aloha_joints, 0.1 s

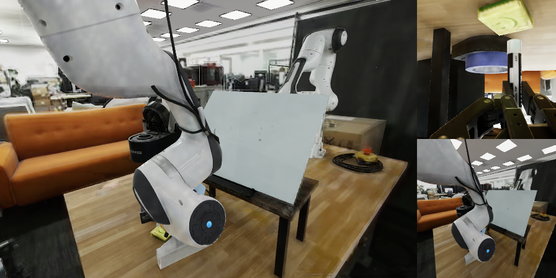R joints -46 44 20 -121 65 126 -157, 516 -32 101, 32 82 -47, -93 37 1, 17. Camera 196 -484 481, 75 60 -29, 62 -79 -2
[-0.810, 0.775, 0.350, -2.120, 1.138, 2.207, -2.740, 0.19]

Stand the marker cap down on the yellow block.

[-0.810, 0.806, 0.347, -2.087, 1.114, 2.209, -2.739, 0.00]
